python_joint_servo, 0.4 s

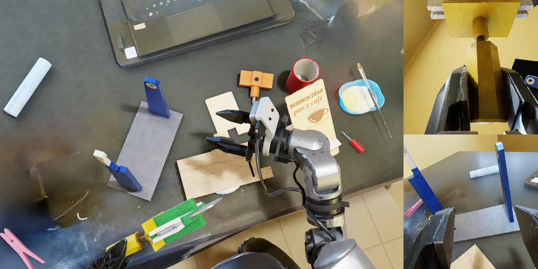R joints -17 -9 -26 -25 12 54 58, 316 -122 170, 71 69 -13, 64 -71 -29, 55. L joints -2 80 -28 -14 45 -35 68, 202 111 239, 39 -78 50, 16 -47 -87, 26. Camera 96 35 979, 26 -15 -95, -49 -87 0
right.servo_j([-0.304, -0.155, -0.460, -0.443, 0.216, 0.934, 1.019])
right.gripper.move(0.055)
left.servo_j([-0.035, 1.399, -0.484, -0.251, 0.784, -0.611, 1.185])
left.gripper.move(0.026)

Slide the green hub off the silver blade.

right.servo_j([-0.236, -0.192, -0.477, -0.444, 0.345, 0.722, 1.299])
right.gripper.move(0.060)
left.gripper.move(0.000)
